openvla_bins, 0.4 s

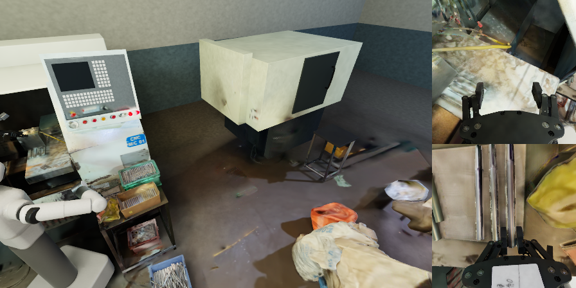R -875 434 1665, 25 53 81, 51 64 -57, 13. L -1362 -69 1503, 41 5 91, 86 30 -40, 68. Camera 1383, 0 -80 -60

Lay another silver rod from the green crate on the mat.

127 136 134 128 128 128 0 128 128 128 128 128 128 250
